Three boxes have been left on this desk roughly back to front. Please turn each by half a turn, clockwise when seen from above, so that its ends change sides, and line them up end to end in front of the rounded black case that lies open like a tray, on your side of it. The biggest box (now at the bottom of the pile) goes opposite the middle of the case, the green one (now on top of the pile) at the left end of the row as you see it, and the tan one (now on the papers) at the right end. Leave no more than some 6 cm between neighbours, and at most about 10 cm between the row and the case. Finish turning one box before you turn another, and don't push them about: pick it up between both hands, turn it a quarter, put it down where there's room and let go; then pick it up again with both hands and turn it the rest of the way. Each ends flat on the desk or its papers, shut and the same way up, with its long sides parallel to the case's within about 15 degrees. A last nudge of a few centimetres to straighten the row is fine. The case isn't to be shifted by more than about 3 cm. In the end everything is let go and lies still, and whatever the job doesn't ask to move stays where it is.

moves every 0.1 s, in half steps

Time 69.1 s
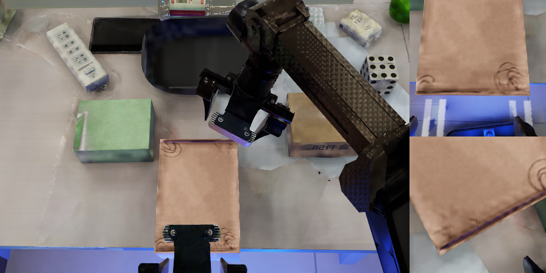C564 R501681344463589474412476541087 L487674285495577564600506500077

R487494494496500508500
R489494493496500508500
R487510492496500508500 L501522502
R485526493496500508500 L501544502
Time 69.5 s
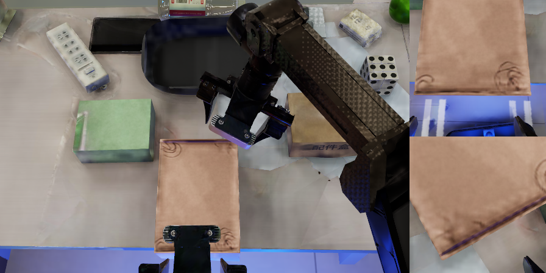C564 R501684343463589472412477542087 L487676285495577564600507500077

R483538493499500509500 L501566504
R483544493501500508500 L504574505
R484524497501500510500 L506550504
R481518494501500508500 L507538508
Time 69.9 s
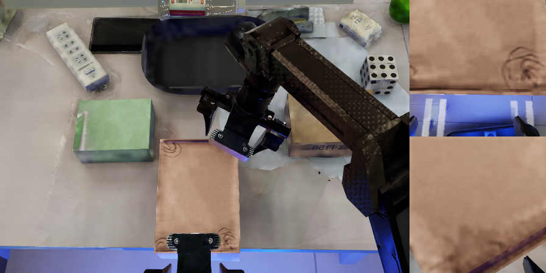C564 R501693342464589472412477541087 L487687286495577564600507501077

R482520489499502509500 L504542511
R477512470496500508500 L502534525500500500500
R474498456494500508500 L504512537501500497500
R477484438487496506500 L505492540507498496500
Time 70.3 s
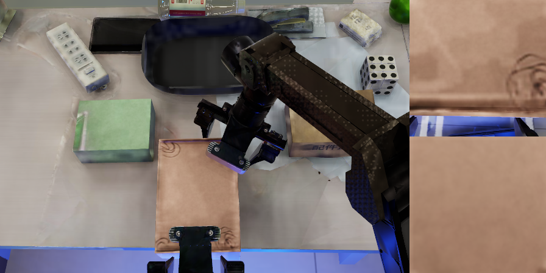C564 R500697339464589474412477542087 L487692290495577564600506501077

R484484423476492504500 L502482544515494495500
R489472419470494506500 L500468542518496496500
R490458415469496508500 L500454542520500495500
R496448415468506511500 L497442546521510493500
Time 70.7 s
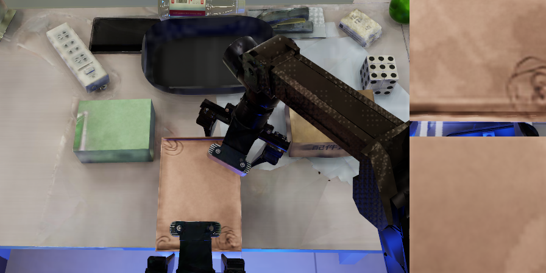C564 R502695338465591477413478545088 L487691290498578562600505496077

R501444415467516515500 L494436551525518492500
R504450414466522518500 L494436557525526492500
R503454415467526522500 L497436560526530489500
R498458414468528524500 L502438563526532489500
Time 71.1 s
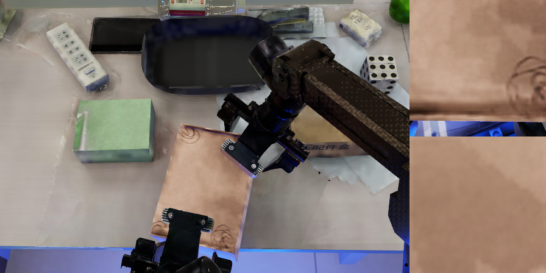C564 R510690336460591485425477563088 L484686293513579560596504473077

R492458416470526525500 L507438565527534487500
R487462420471524527500 L512438568526534485500
R483464419472522529500 L517436568526536483500
R479466420472520531500 L519436569526538483500
